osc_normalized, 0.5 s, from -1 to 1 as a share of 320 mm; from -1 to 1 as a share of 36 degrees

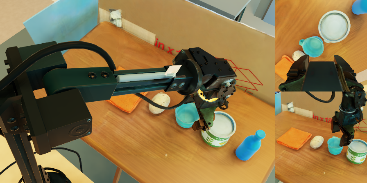R 301 -115 97, 9 12 -99, -64 -75 -15, 50. Camera 16 -184 564, 45 34 -83, 60 -80 0

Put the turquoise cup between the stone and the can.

[0.000, 0.000, 0.000, 0.000, 0.000, 0.000, -1.00]
